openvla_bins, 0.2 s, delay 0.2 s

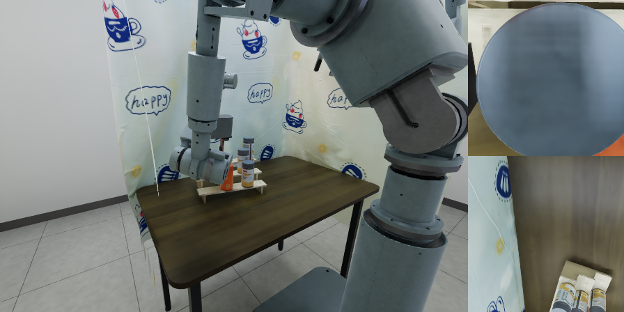R 443 -418 1007, -19 84 51, 48 53 -70, 88. L -91 4 859, -6 90 43, 94 -9 32, 68. Camera 430, 0 -95 -30

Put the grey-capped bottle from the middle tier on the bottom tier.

128 128 128 128 128 128 252 128 114 123 128 128 128 198
